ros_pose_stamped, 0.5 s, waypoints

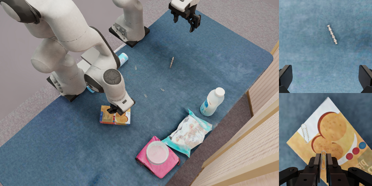R 310 -205 63, 0 0 -100, -9 -100 0, 7. L 335 242 327, 2 0 -100, -100 2 -2, 85. Camera 699 -484 1163, -30 34 -89, 75 66 0
right_pose: {position: {x: 0.3096, y: -0.2048, z: 0.0627}, orientation: {x: -0.999, y: 0.044, z: 0.000, w: 0.002}}
right_gripper: {position: 0.0072}
left_pose: {position: {x: 0.3349, y: 0.2419, z: 0.3266}, orientation: {x: -0.701, y: 0.713, z: -0.007, w: 0.009}}
left_gripper: {position: 0.0849}

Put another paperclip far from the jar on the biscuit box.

right_pose: {position: {x: 0.3074, y: -0.2102, z: 0.0517}, orientation: {x: -0.999, y: 0.048, z: 0.001, w: 0.000}}
right_gripper: {position: 0.0002}
